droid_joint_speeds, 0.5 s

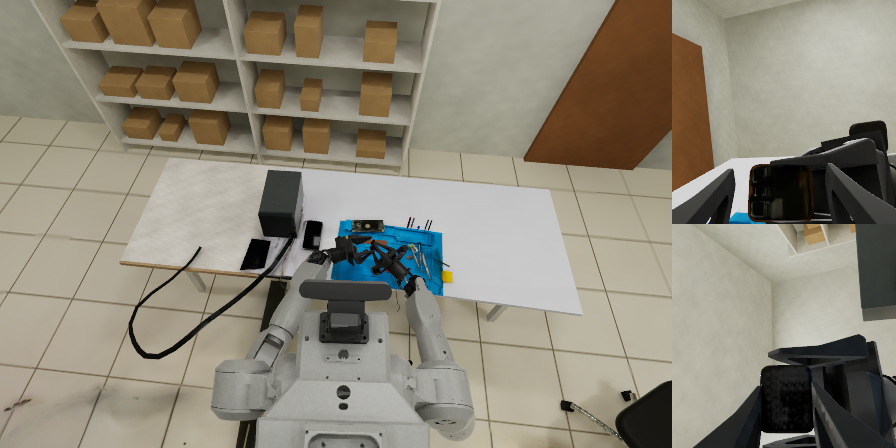R joints 2 -20 10 94 -125 -44 11, 574 -126 204, 61 72 34, 3 41 -91, 31. L joints 16 7 -25 -75 31 -20 64, 576 -110 213, 10 -91 41, -98 -15 -9, 56. Camera -172 18 1442, 56 0 -83, 2 -100 1

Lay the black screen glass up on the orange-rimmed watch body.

[-0.03, -0.41, 0.14, 0.15, 0.47, 0.17, -0.03, 0.71, -0.07, 0.13, 0.09, -0.15, 0.09, 0.07, 0.06, 0.05]
